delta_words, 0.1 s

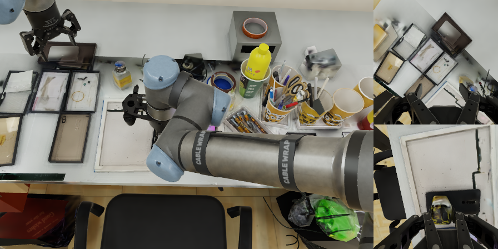R -34 802 407, 0 100 0, 14 0 99, 43. L -328 657 601, 0 100 0, 73 1 68, 87. Camera 856, 4 87 50, 100 -4 0

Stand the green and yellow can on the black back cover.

R right 1 down 2 tipaway 0 open 24 L open 1
